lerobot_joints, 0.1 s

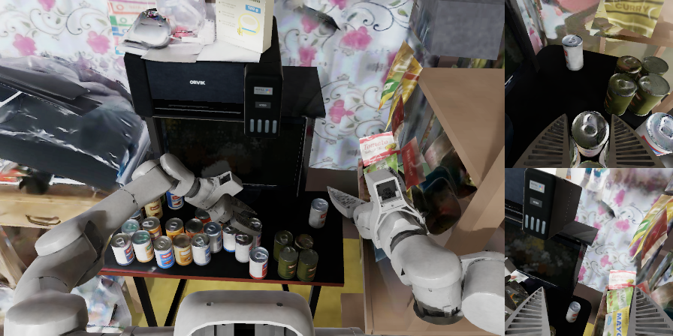R joints -132 -68 81 -168 112 -40 -55, 434 -237 436, 93 5 -36, 16 -94 29, 119. L joints 16 29 63 -63 -22 21 -56, 615 -24 83, 12 -68 -73, -98 -18 0, 61. Camera -180 -1 1040, 73 -1 -68, 0 -100 2
{"right_j1.pos": -132.5, "right_j2.pos": -67.6, "right_j3.pos": 80.8, "right_j4.pos": -168.0, "right_j5.pos": 111.8, "right_j6.pos": -39.9, "right_j7.pos": -55.5, "right_grip.pos": 99, "left_j1.pos": 15.5, "left_j2.pos": 28.6, "left_j3.pos": 63.4, "left_j4.pos": -62.7, "left_j5.pos": -21.9, "left_j6.pos": 21.1, "left_j7.pos": -55.5, "left_grip.pos": 51}

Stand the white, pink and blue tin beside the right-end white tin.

{"right_j1.pos": -132.5, "right_j2.pos": -67.6, "right_j3.pos": 80.8, "right_j4.pos": -168.0, "right_j5.pos": 111.8, "right_j6.pos": -39.9, "right_j7.pos": -55.5, "right_grip.pos": 99, "left_j1.pos": 15.0, "left_j2.pos": 27.9, "left_j3.pos": 63.8, "left_j4.pos": -61.7, "left_j5.pos": -21.6, "left_j6.pos": 21.0, "left_j7.pos": -56.1, "left_grip.pos": 45}
